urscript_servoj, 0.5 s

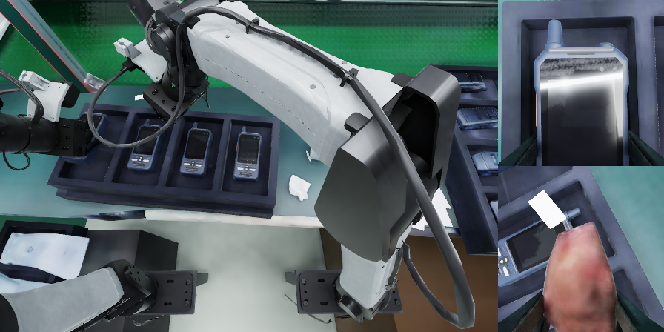R joints 42 117 108 -55 -15 -13, 341 154 160, 16 48 -87, 86 -50 -12, 42. L joints 33 83 59 -43 17 36, 300 344 116, 47 -5 -88, -11 -99 0, 54. Camera 47 -3 546, 40 -1 -92, 0 -100 1
servoj([0.7351, 2.0450, 1.8918, -0.9534, -0.2541, -0.2184]) # right
rq_move(145) # right
servoj([0.5676, 1.4413, 1.0235, -0.7569, 0.3029, 0.6223]) # left
rq_move(115) # left

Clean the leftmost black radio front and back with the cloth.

servoj([0.7377, 2.0563, 1.8974, -0.9570, -0.2508, -0.2115]) # right
rq_move(255) # right
servoj([0.5686, 1.4613, 0.9038, -0.6231, 0.3034, 0.6221]) # left
rq_move(222) # left
